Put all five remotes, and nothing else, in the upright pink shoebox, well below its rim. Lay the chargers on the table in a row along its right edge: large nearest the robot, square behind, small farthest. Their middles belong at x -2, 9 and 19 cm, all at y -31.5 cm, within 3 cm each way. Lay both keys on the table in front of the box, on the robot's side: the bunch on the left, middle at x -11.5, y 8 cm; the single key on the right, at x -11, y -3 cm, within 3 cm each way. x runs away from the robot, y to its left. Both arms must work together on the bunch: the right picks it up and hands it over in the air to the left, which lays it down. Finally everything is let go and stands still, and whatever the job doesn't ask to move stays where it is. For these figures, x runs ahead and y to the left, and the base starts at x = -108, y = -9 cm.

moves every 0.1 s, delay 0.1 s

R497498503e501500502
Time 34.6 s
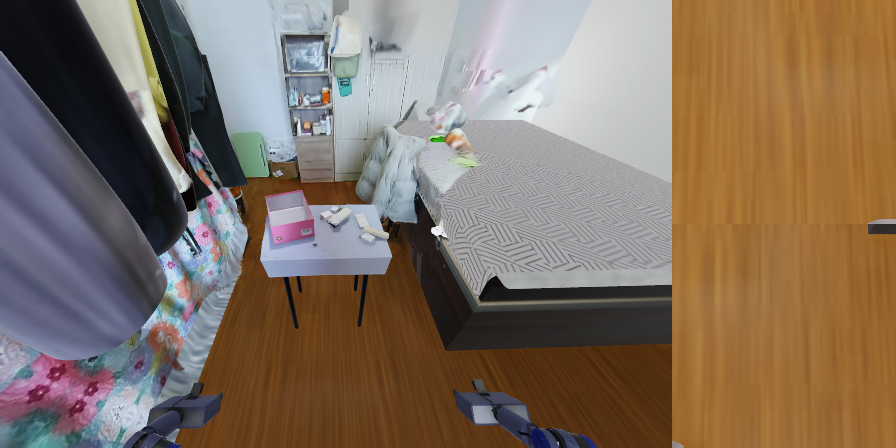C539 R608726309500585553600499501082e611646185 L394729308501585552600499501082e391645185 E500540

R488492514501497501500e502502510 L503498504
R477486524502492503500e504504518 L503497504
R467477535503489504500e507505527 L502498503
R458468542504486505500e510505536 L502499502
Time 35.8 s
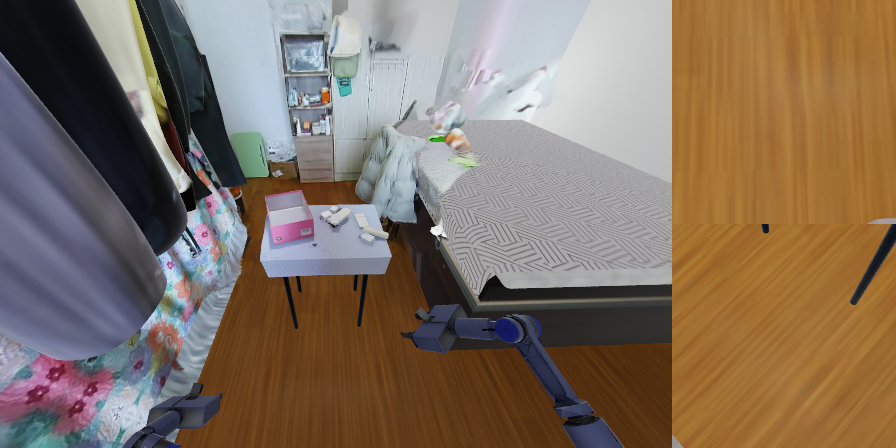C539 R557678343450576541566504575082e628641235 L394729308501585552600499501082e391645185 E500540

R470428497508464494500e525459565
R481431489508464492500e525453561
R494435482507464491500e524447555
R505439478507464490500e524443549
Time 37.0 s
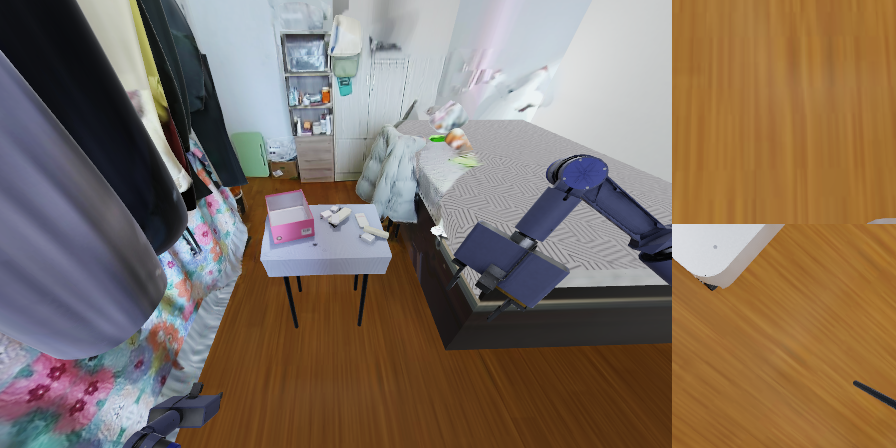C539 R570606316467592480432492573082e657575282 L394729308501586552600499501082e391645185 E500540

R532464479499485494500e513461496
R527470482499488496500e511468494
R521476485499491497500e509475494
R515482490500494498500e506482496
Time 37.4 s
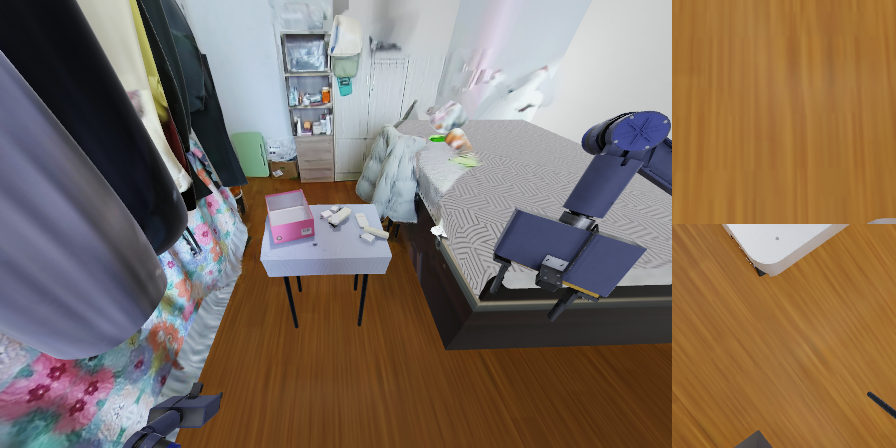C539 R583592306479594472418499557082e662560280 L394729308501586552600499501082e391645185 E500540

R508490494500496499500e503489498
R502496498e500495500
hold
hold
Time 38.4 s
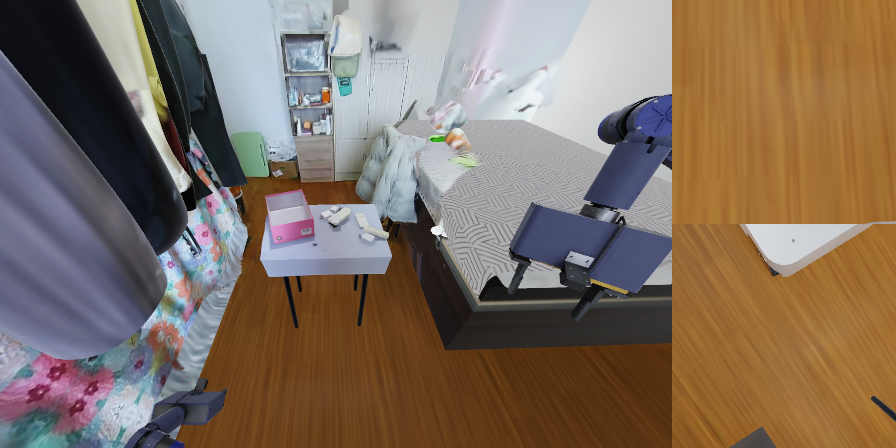C539 R587589304481594470416500553082e663556279 L400723310503584554600499496082e389645186 E500540

L563437507506515502500e483498507
L573432495506517502500e481498508
L577431480505518501500e481497509
L574435466504517499500e482497508
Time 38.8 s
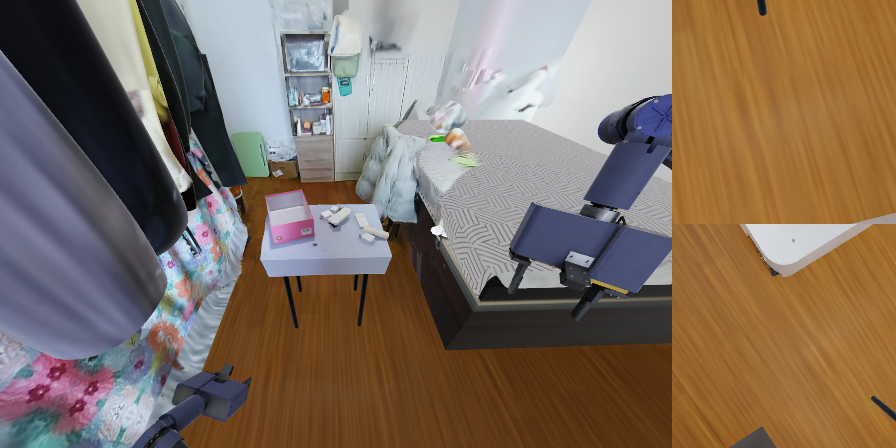C539 R587589304481594470416500553082e663556279 L429696311514580558596502474082e383644188 E500540

L566441456503516498500e483496507
L554450451501515498500e485497506
L542459452500512498500e488497505
L528470461500509499500e491498504
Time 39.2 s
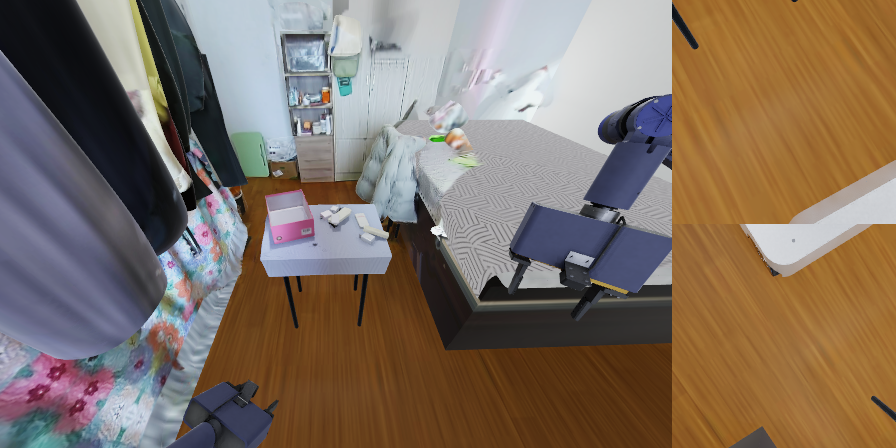C539 R587589304481594470416500553082e663556279 L455673292530578556588500453082e376643191 E500540

L515483477500505499500e494498502
L505495492e497499501
hold
hold
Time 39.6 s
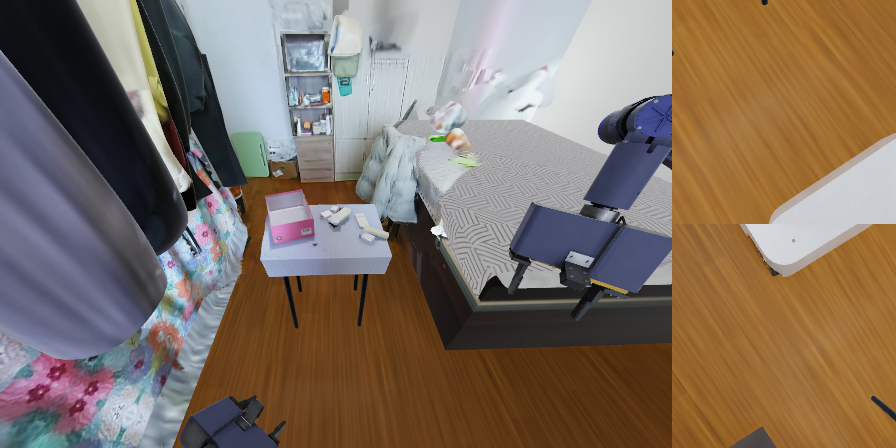C539 R587589304481594470416500553082e663556279 L461666284534577554585499447082e374642192 E500540

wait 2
B505499504
B510498506
B515497508
B518497509
B519496510
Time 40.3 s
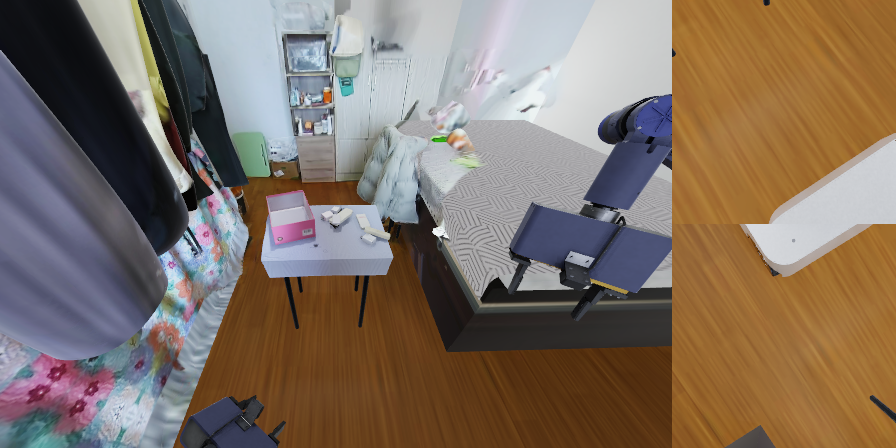C539 R590588304482594470415500553082e667555279 L465666282533577554586499448082e379641190 E500540

B519496510
B519496510
B519496510
B519496510
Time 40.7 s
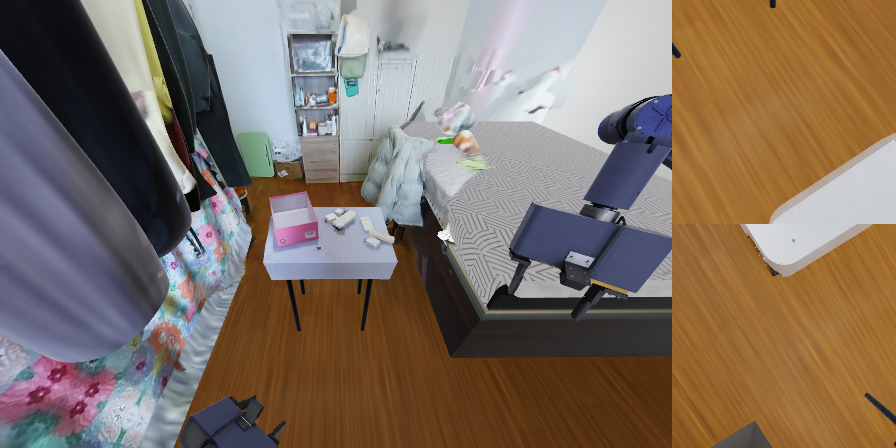C539 R587588306482594470415500552082e664555282 L461666284533577554586499449082e376641191 E500540

B519496510
B519496510
B519496510
B519496510
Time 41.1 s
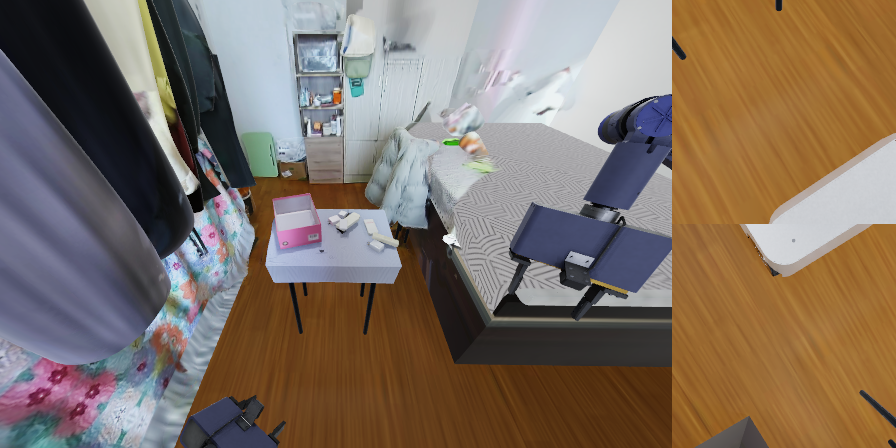C539 R588589308481594470416500554082e664556282 L462667289534577553585499447082e374642198 E500540

B519496510
B518496510
B518496510
B518496510
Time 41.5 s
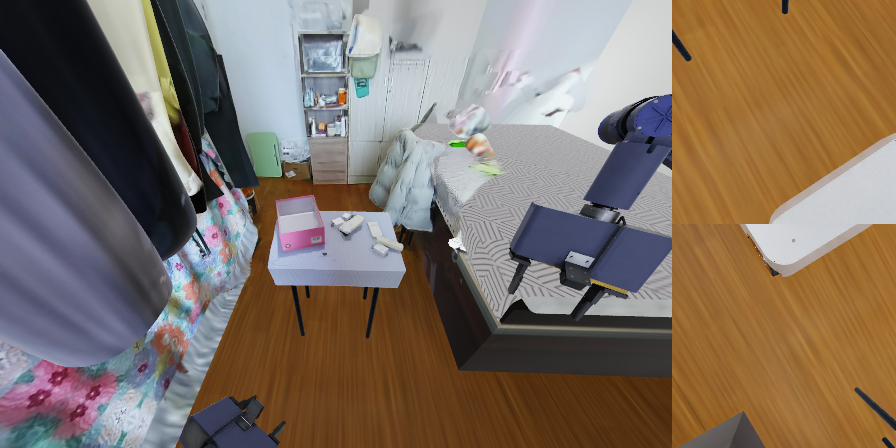C540 R583586305481594470416500554082e660553280 L457664285534577554585499447082e370639194 E500540

B519496510
B519496510
B519496510
B519496510
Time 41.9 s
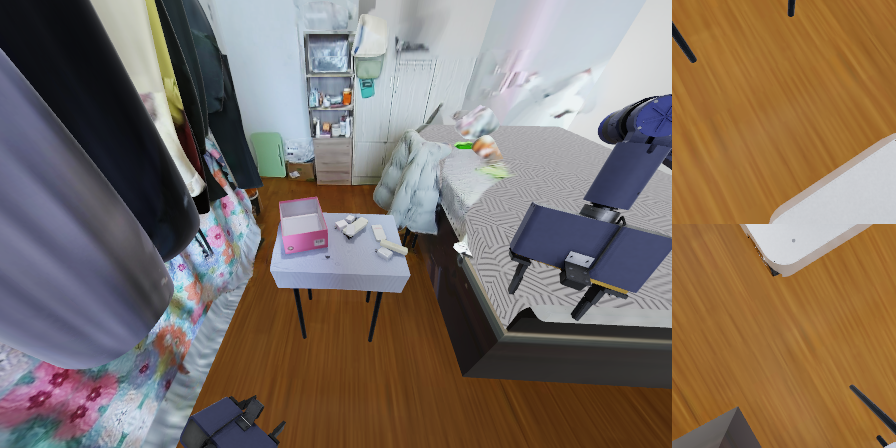C539 R590588306482594470415500553082e667555282 L464665285533577554586499448082e378641192 E500540

B519496510
B519496510
B519496510
B519496510
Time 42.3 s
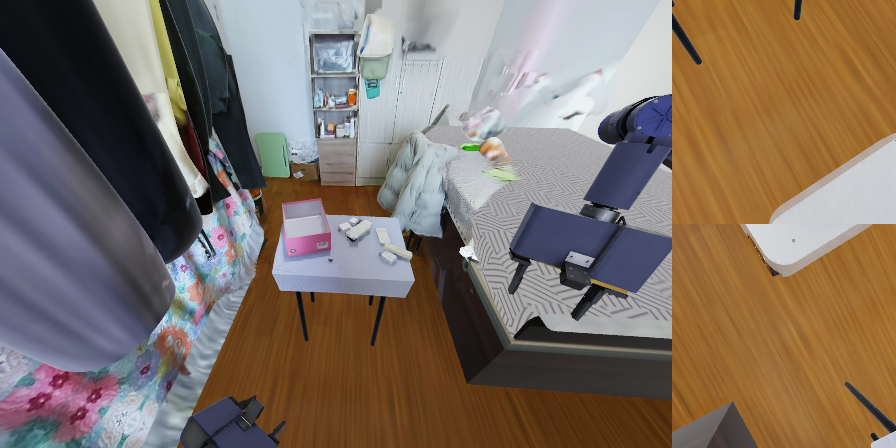C540 R588588305482594470415500552082e665556281 L462666283533577554586499449082e376642190 E500540

B519496510
B519496510
B519496510
B519496510
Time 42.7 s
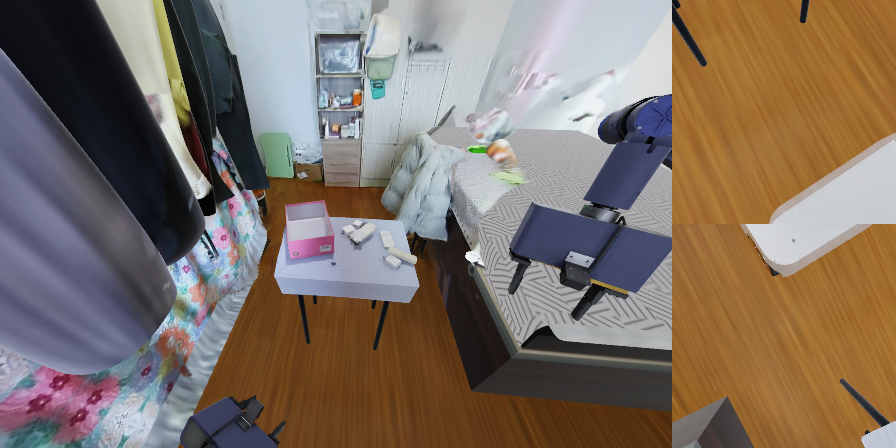C539 R586592305481594470416500554082e662559279 L460669285534577554585499447082e373645193 E500540

B519496510
B519496510
B518496509
B518496510
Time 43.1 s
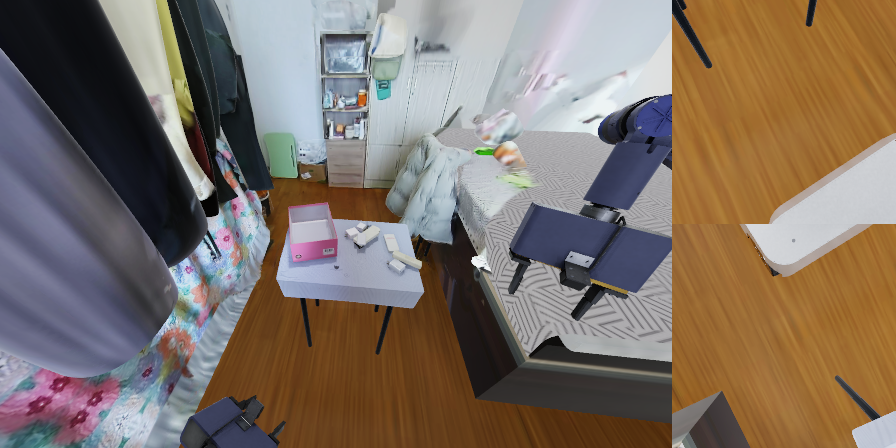C539 R587586308482594470415500553082e664554283 L461664287534577554585499448082e375640195 E500540

B518496510
B519496510
B519496510
B519496510
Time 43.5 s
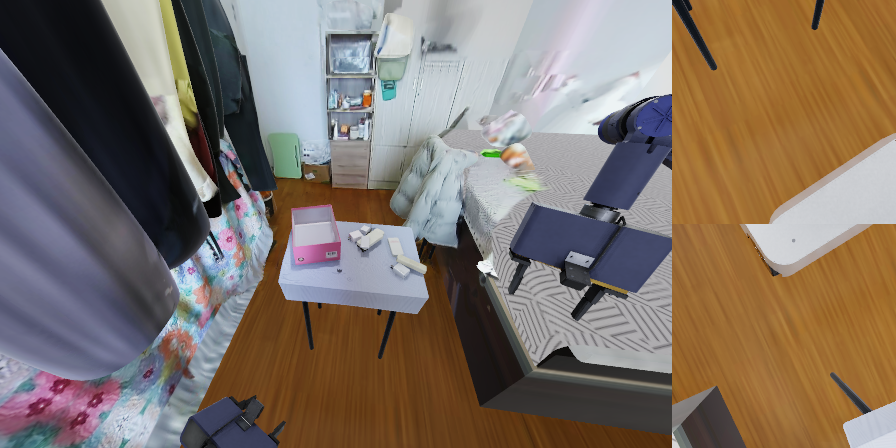C538 R585588305481594470416500554082e662555280 L459666286534577554585499447082e372642194 E500540

B519496510
B519496509
B519496510
B519496510
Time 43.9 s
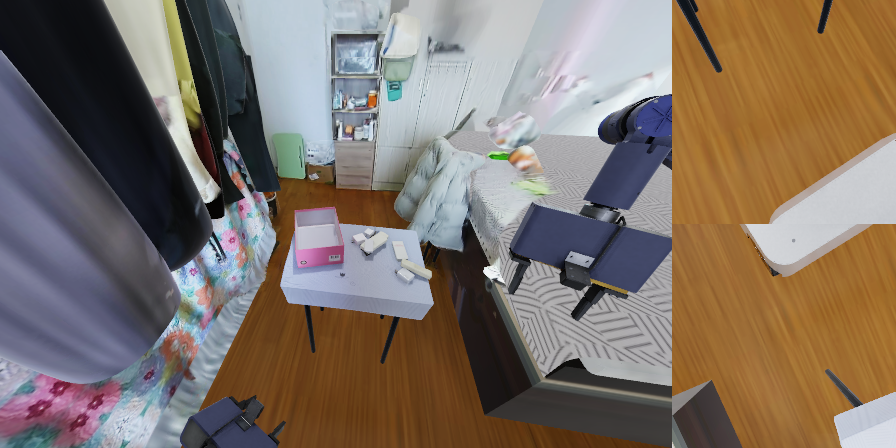C540 R586589302481594470416500553082e663556276 L460667281534577554585499447082e373642189 E500540

B519496510
B519496510
B518496510
B518496510
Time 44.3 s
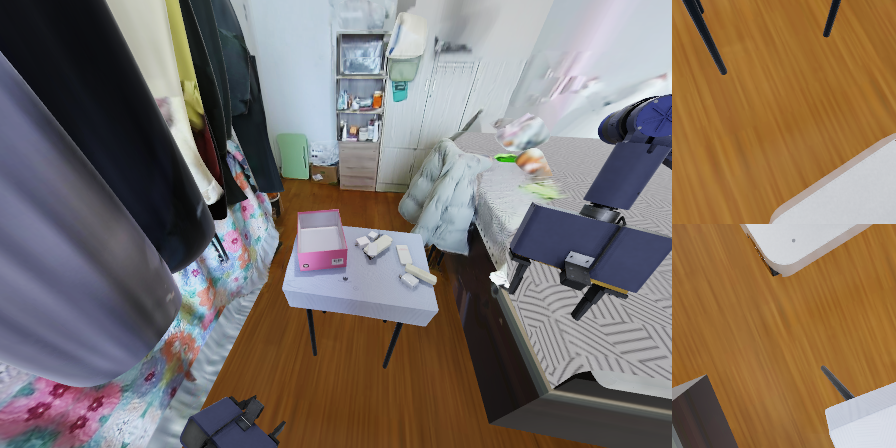C539 R588588306482594470415500552082e665555282 L462666284533577554586499448082e377642191 E500540

B518496510
B519496510
B519496510
B519496510
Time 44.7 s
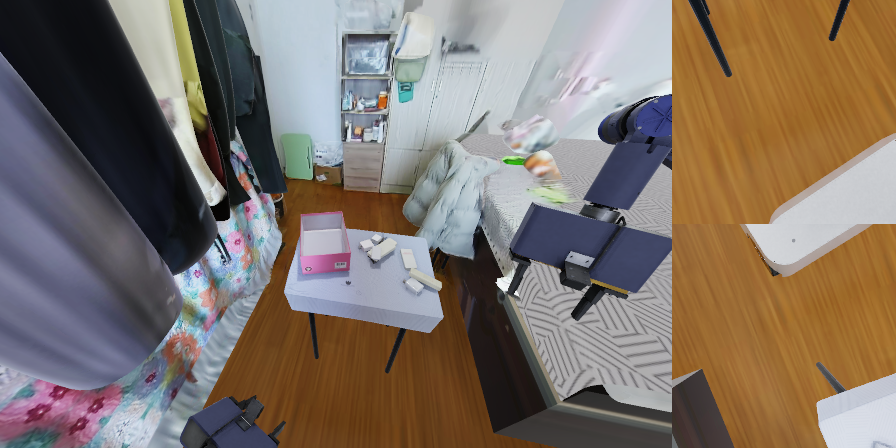C539 R589588307482594470415500553082e665556282 L463666285533577554586499448082e377642192 E500540

B519496510
B519496509
B519497510
B519497510
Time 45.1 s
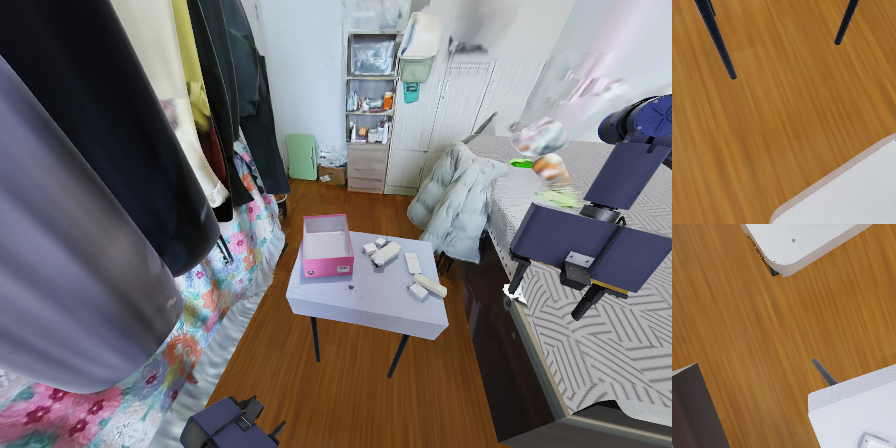C539 R588591302482594470415500553082e664558277 L462669281534577554585499448082e375644188 E500540

B519497510
B519497510
B519497510
B519497510
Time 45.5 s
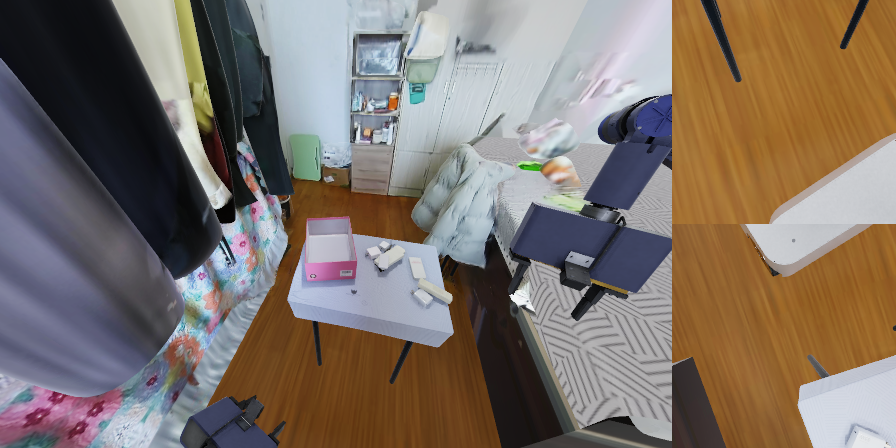C538 R589590304482594470415500553082e666557279 L463668282533577554586499448082e378644190 E500540

B519497510
B519497510
B519498510
B519498509
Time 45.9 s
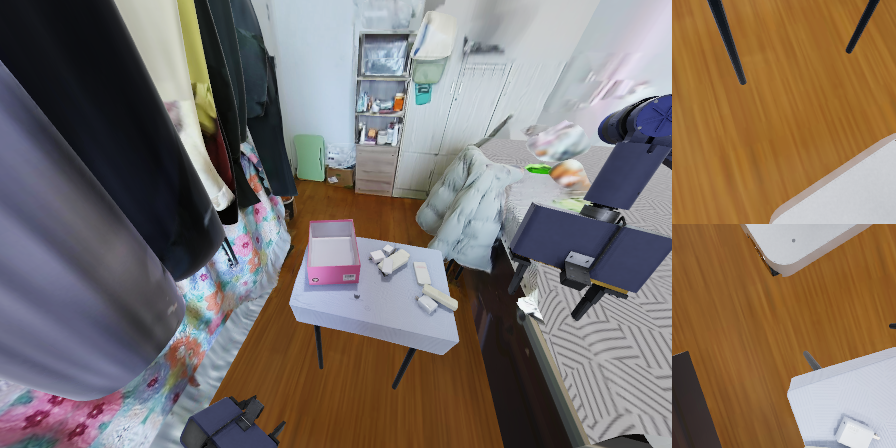C539 R588588305482594470415500553082e664556280 L462666284533577554585499448082e376642191 E500540

B519498510
B519497510
B519497510
B519497510
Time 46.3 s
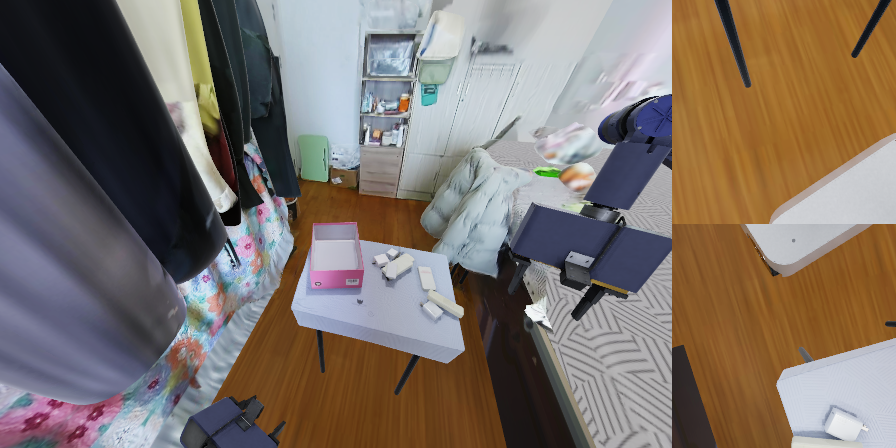C539 R586585307482594470415500552082e663552283 L460663285533577554586499449082e375638192 E500540

B519497510
B519497510
B519497510
B519497510
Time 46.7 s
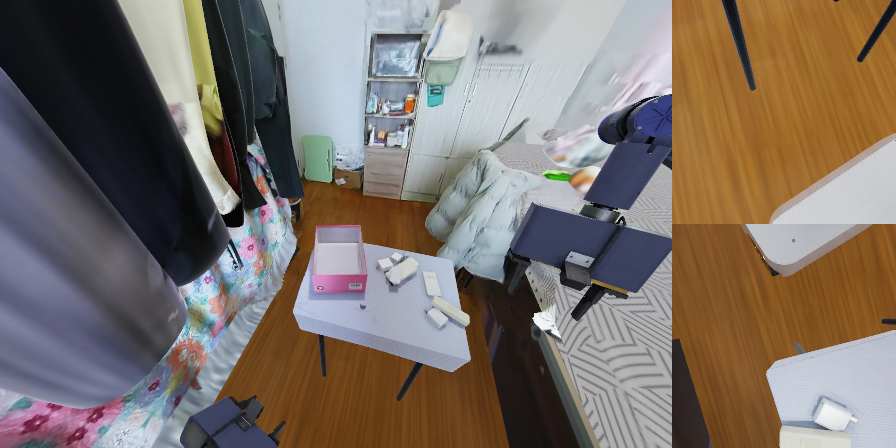C539 R587590301481594470416500554082e663557275 L460668283534577553584499446082e373644192 E500540

B519498510
B519498509
B519498510
B519497510
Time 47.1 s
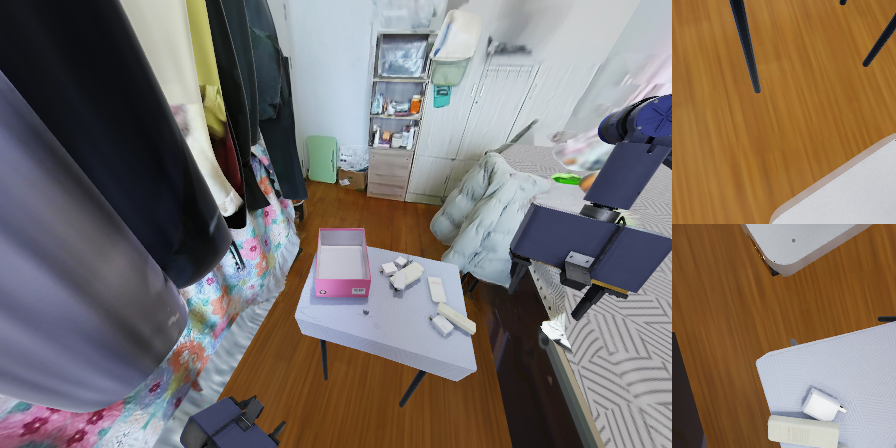C539 R588585307481594470416500554082e664552281 L462663287534577554585499447082e375638195 E500540

B519497510
B519497510
B519497510
B519497510
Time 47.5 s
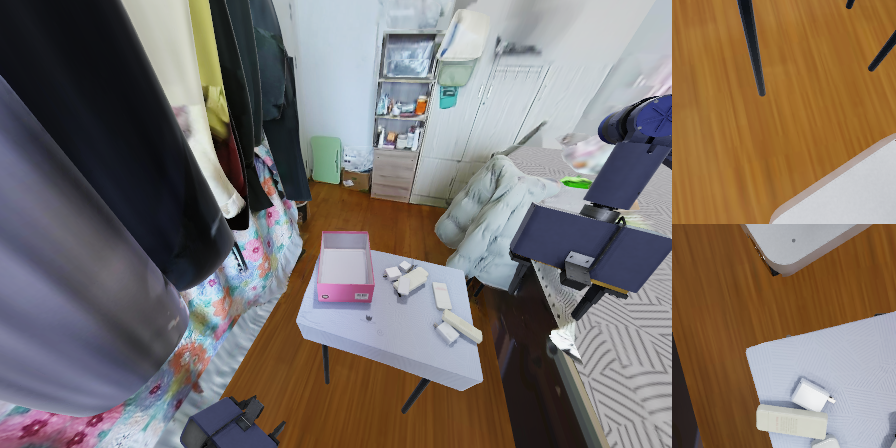C539 R586591303481594470415500553082e663559278 L460669282534577554585499448082e374645190 E500540

B520497510
B520497510
B520497510
B519497510
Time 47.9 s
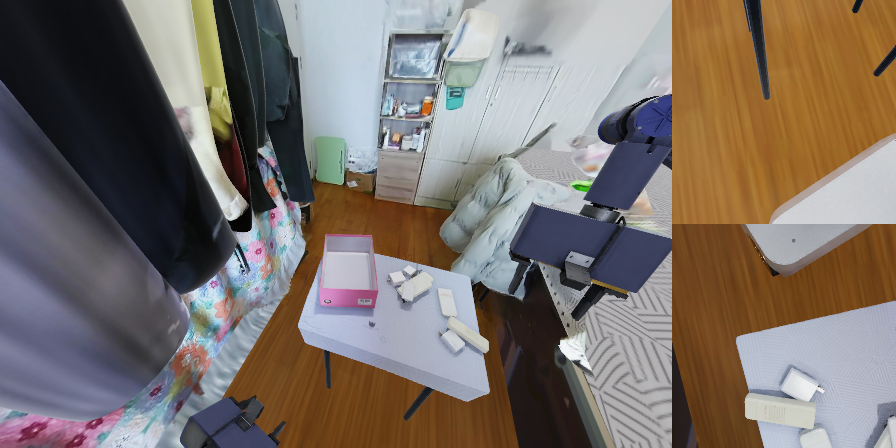C539 R589587305482594470415500552082e666555281 L463665283533577554586499449082e377641190 E500540

B519497510
B519497510
B519498510
B519498510
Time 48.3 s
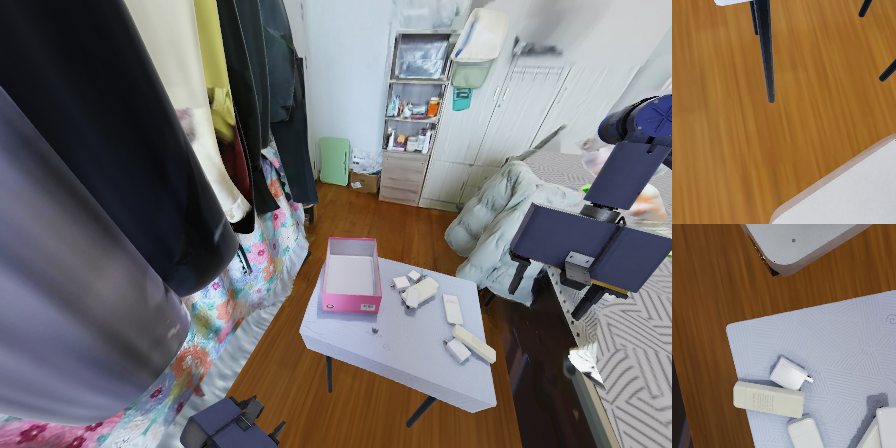C539 R588593304482594470415500553082e665561279 L462671283534577554585499448082e376647191 E500540

B519498510
B519497510
B519497510
B519497510
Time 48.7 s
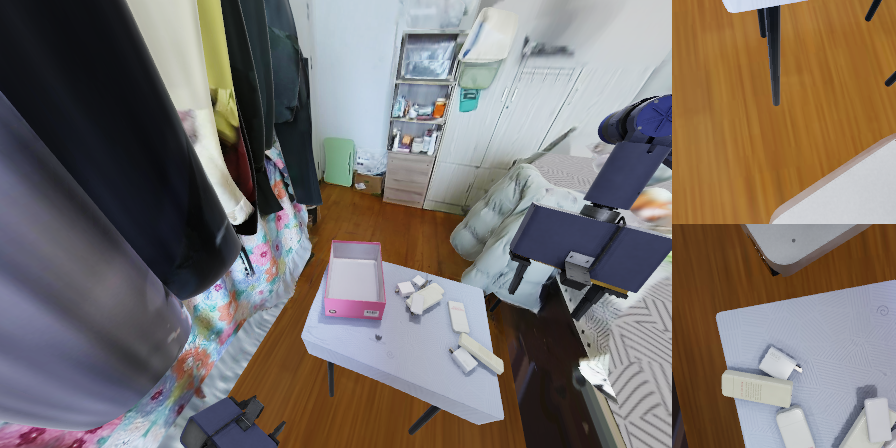C539 R586589306482594470415500553082e663556281 L460667285534577554585499448082e374643193 E500540

B519497509
B519497510
B519497510
B519497510
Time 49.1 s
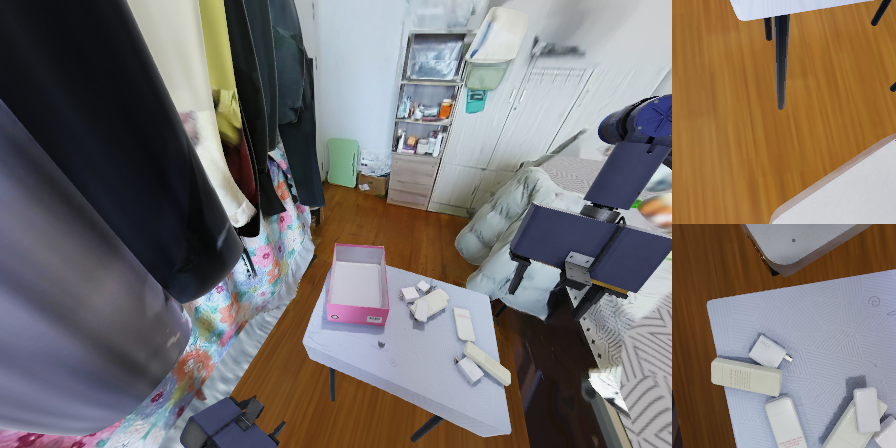C539 R585586309482594470415500552082e662553284 L459664287533577554586499449082e374639194 E500540

B519497510
B519497510
B519497510
B519497510
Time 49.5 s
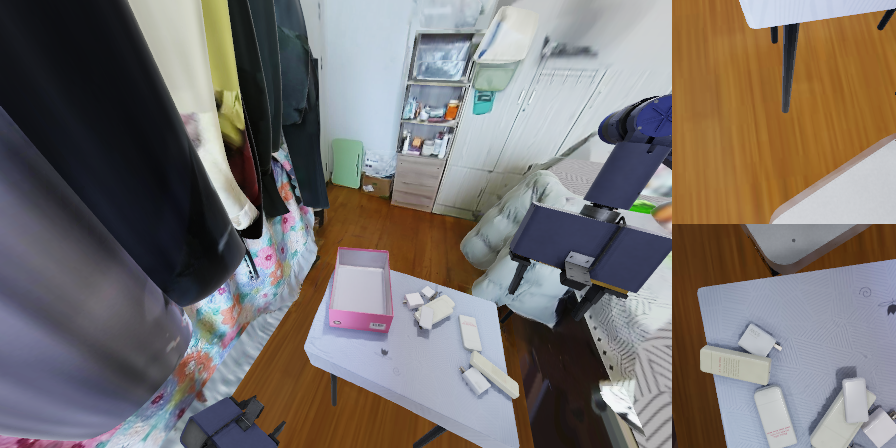C540 R588585305481594470416500554082e664552279 L462663286534577553585499447082e374639195 E500540

B519497510
B519497510
B519497509
B520497510
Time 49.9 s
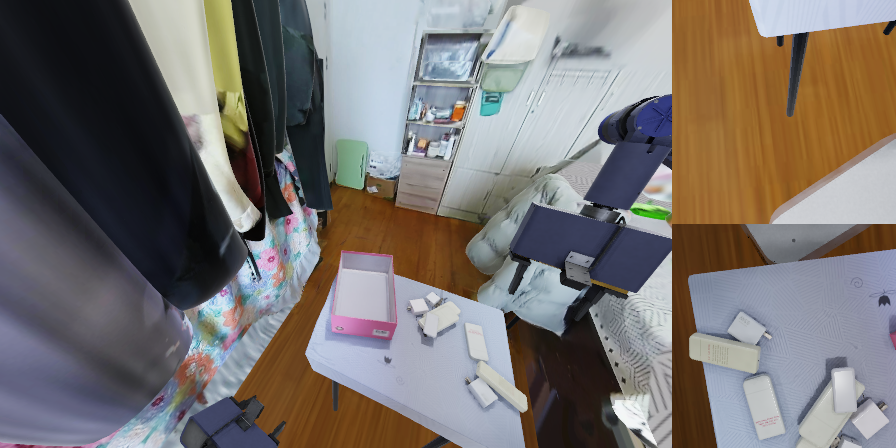C539 R588587305481594470415500553082e665554280 L462665284534577554585499448082e376640192 E500540

B520497510
B520497510
B519498510
B519498510
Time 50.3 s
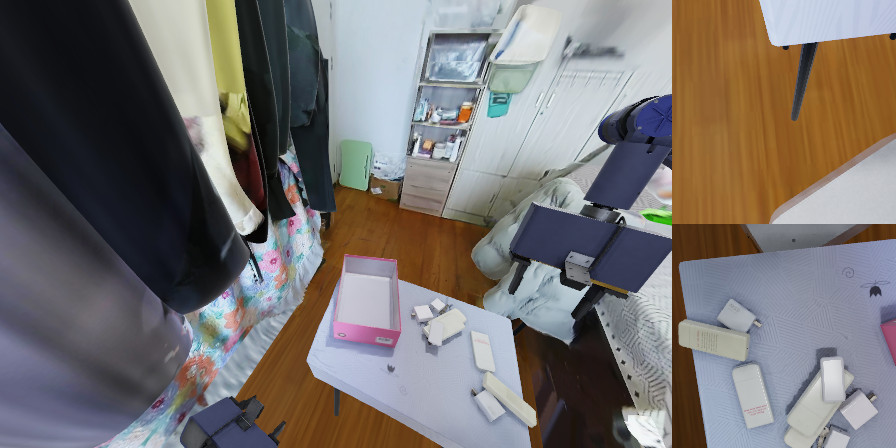C539 R587588305481594470415500553082e663555279 L461666284534577554585499447082e374641192 E500540

B519497510
B519497510
B519497510
B519497510
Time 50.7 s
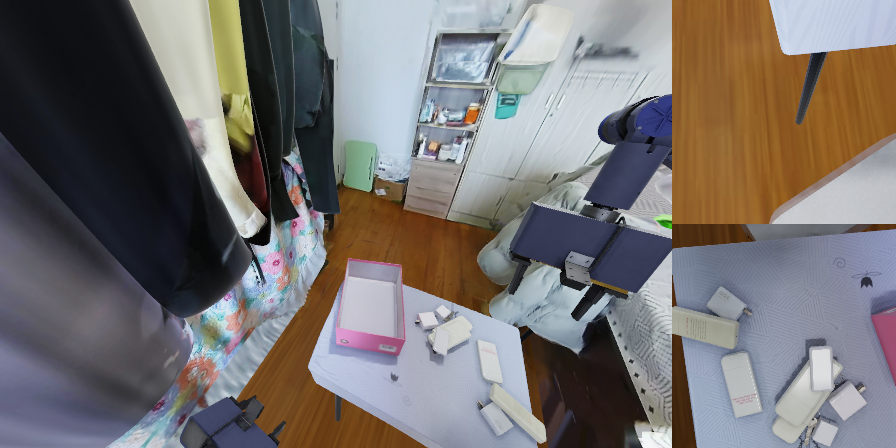C539 R587589305482594470415500553082e664556280 L461667284534577554585499448082e375643192 E500540

B519497510
B519497510
B519497509
B519497510
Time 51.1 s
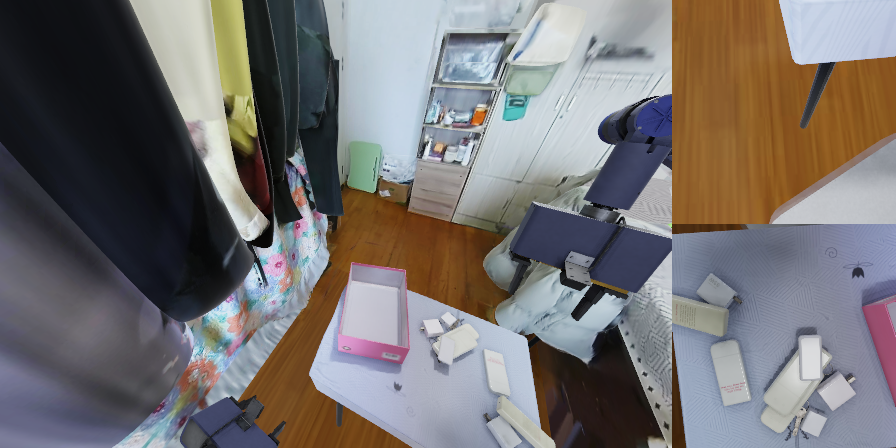C539 R588584302481594470415500553082e664551278 L462662282534577554585499448082e375637190 E500540

B519497510
B519497510
B519497510
B515498507
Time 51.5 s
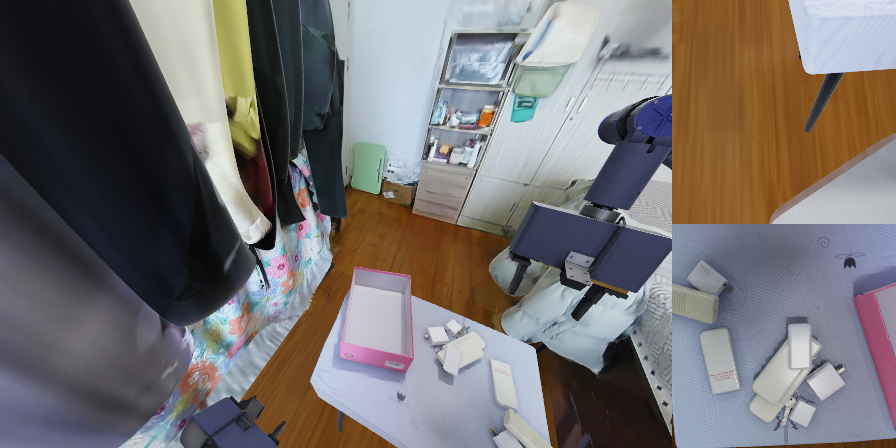C539 R582586303481594470415500553082e658553278 L456664283534577554585499448082e369640191 E500540

B510499504
B505500502
hold
hold
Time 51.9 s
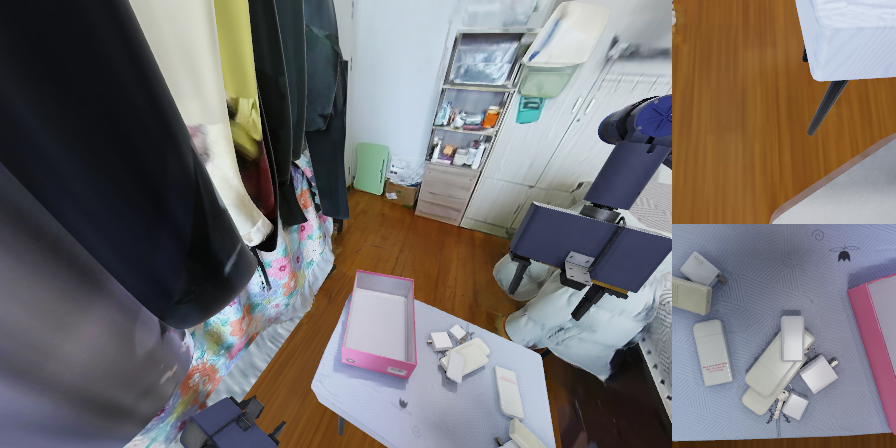C539 R587589303481594470416500554082e664557278 L461667283534577554585499447082e374643192 E499541

hold
E300610
E300610
E343567
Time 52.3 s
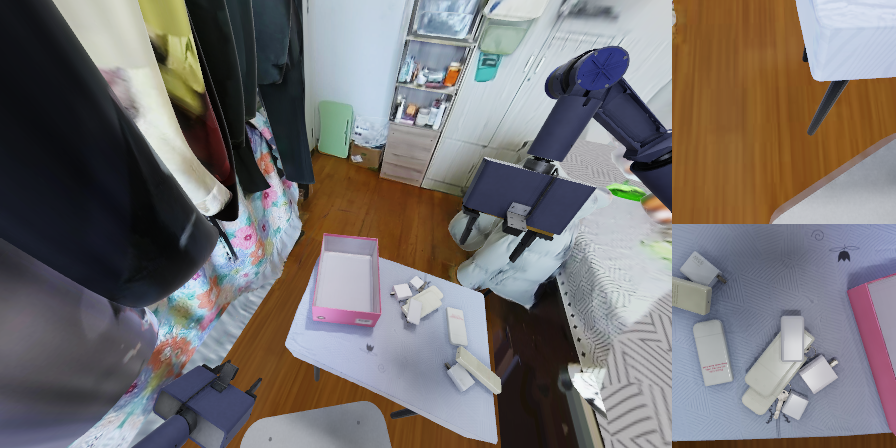C548 R577586313486594468408500540082e656554300 L455664274525577558592499461082e383640170 E488550

E412517
E475501
hold
hold
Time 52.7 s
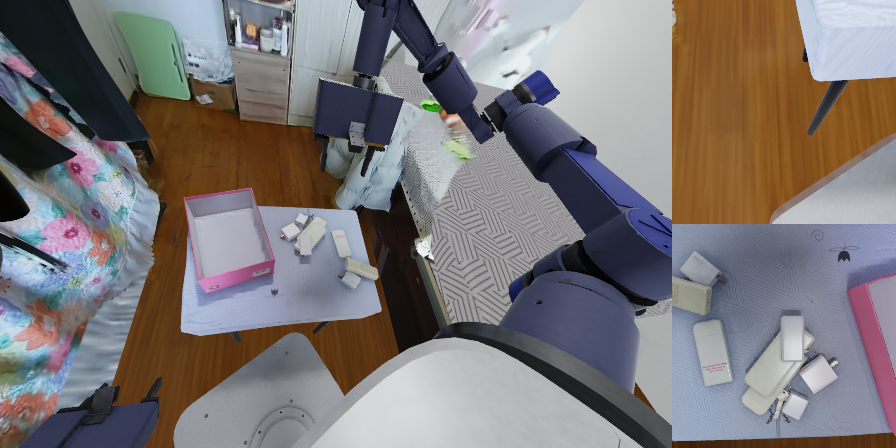C553 R526581338504594465400500490082e602548366 L439659245494577563599499511082e427634119 E460562

R497509502501501500500e500504500
R490533506502502500500e500516499
R482564510503503501500e500530498
R481590511504503501500e502542495
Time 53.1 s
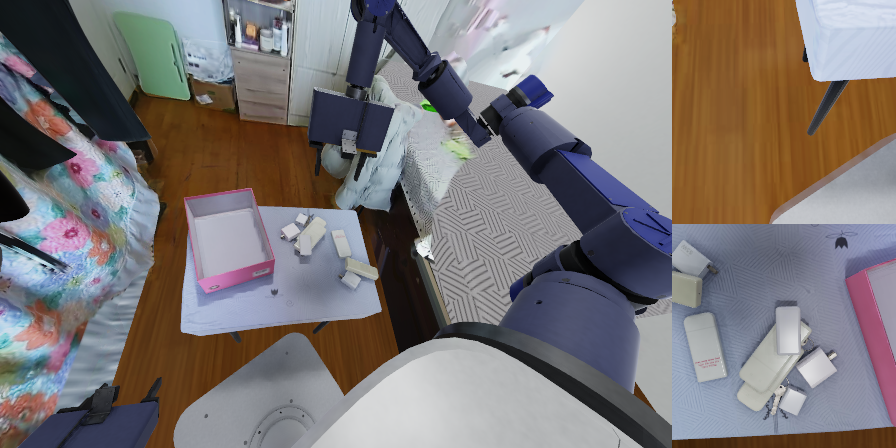C553 R523590341502594467400500493082e602553365 L439659245494577563599499511082e427634119 E460562

R485607510506502501500e505550492
R492614505507500501500e507552488
R500610499507497501500e509550485
R506596495507496501500e510544484
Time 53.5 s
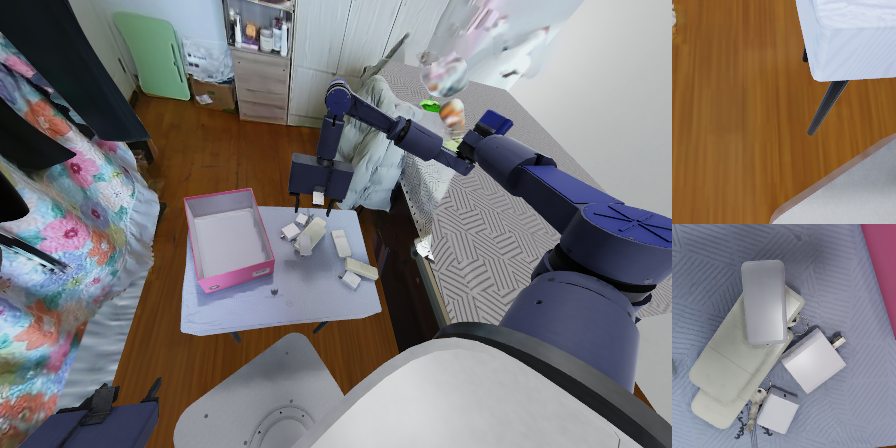C553 R517634345499597477400498494082e604572362 L439659245494577563599499511082e427634119 E460562

R509574493506496501500e510533486
R507544494503497501500e506520491
R503517496e502508496
R500504498
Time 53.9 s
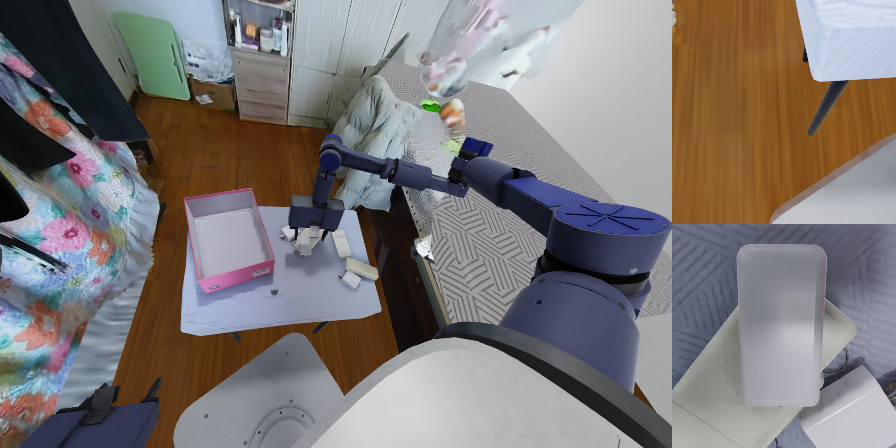C553 R520661342500599483401498489082e607584357 L439659245494577563599499511082e427634119 E460562

R500500500
hold
hold
R499505501503499500469
R499511502506499500469
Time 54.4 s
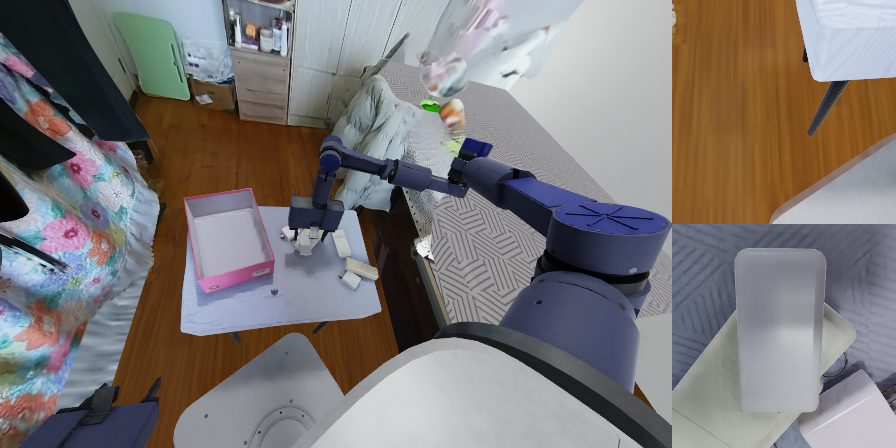C553 R520662342499599484401497489076e608584357 L439659245494577563599499511082e427634119 E460562

R499512502506500501481
R499512502506500501495
R499512502506499500500
R499513501506499501500
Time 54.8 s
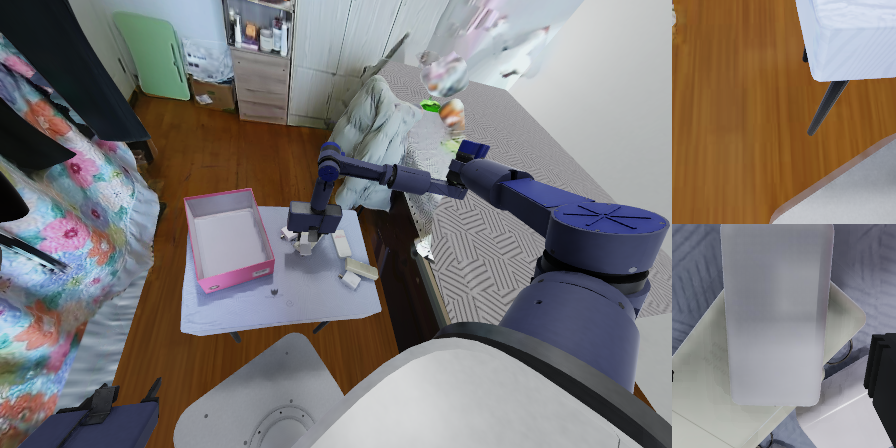C553 R520666344498600494401498488053e607586356 L439659245494577563599499511082e427634119 E460562

R500513501503500501500
R500513500
R500512500
R500511499
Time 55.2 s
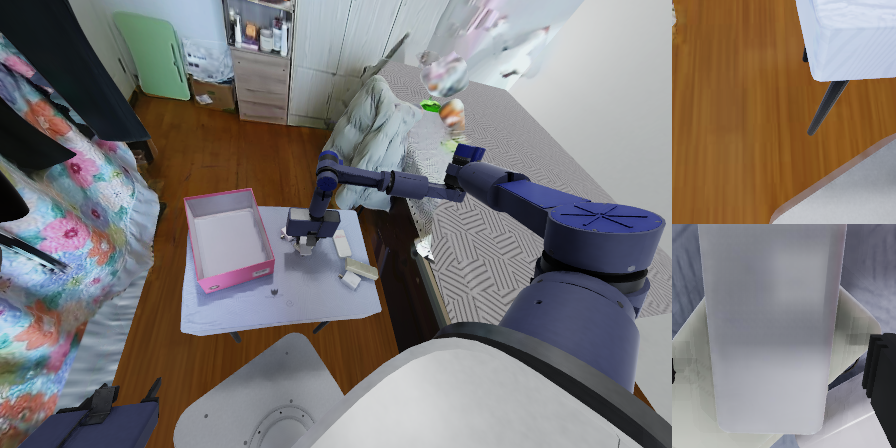C553 R519671344497600497401497487053e607588355 L439659245494577563599499511082e427634119 E460562

R500508500
R500506500
R500504500
R500502499
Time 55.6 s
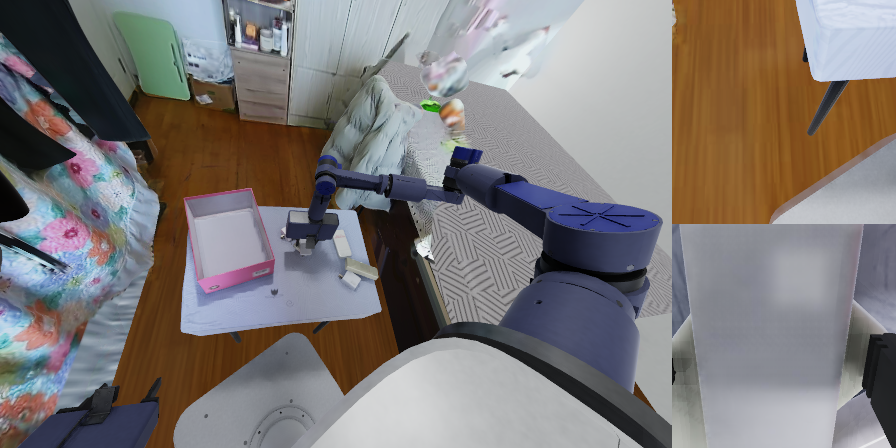C553 R519675344497600497401497487053e607589355 L439659245494577563599499511082e427634119 E460562

R500501500500500500477
R500500500500500500477
R500500500500500500488
R500500500500500500491
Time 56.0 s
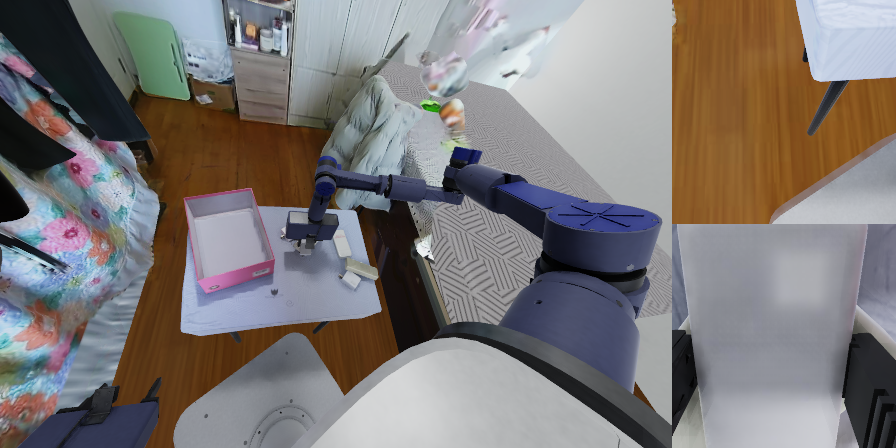C553 R519675344497600497401497487039e607589354 L439659245494577563599499511082e427634119 E460562

R500500500500500500491
R500500500500500500491
R500496500
R500493500
R500490500
R500488500
R500487500500502500490
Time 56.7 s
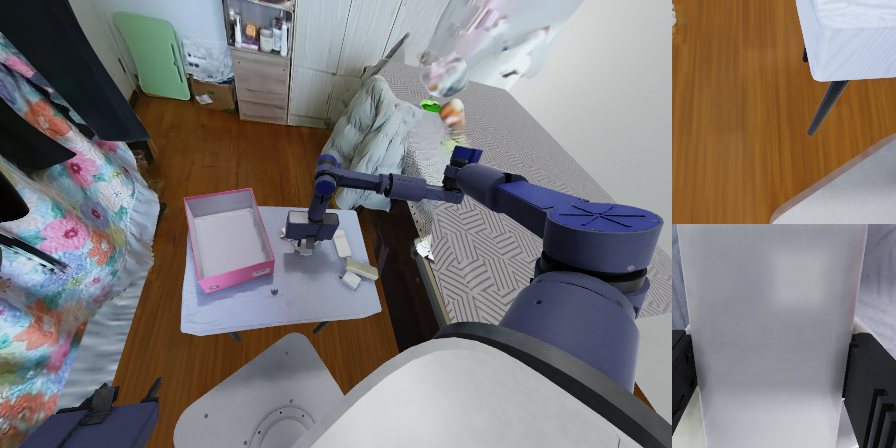C553 R519673343498600497401497486039e607589355 L439659245494577563599499511082e427634119 E460562

R500487501500503500490
R500487501500506500490
R500486501500510499490
R500486500500511499490
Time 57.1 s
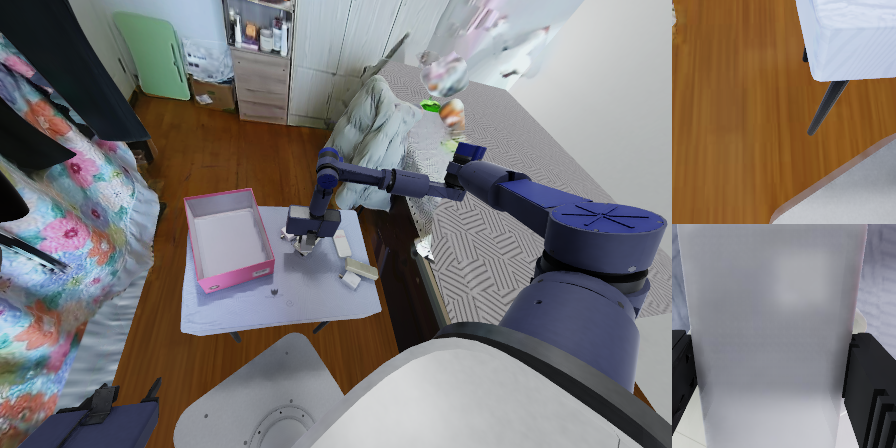C553 R519667343498600497400498494039e607587356 L439659245494577563599499511082e427634119 E460562

R499487500501511500490
R500487500501510500490
R500487500500510500490
R500487501500511500490
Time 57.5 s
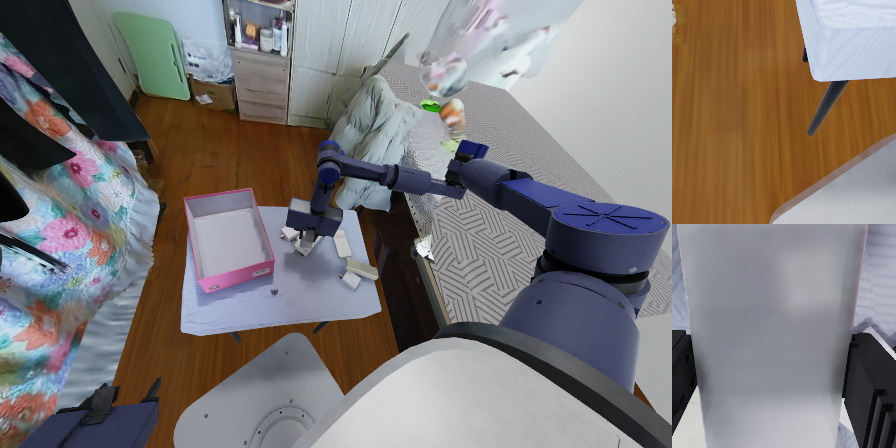C553 R519662343498600498401498510039e606586356 L439659245494577563599499511082e427634119 E460562

R500487501500511500490
R500486501500510500490
R500486500500510499490
R499492500500506500490
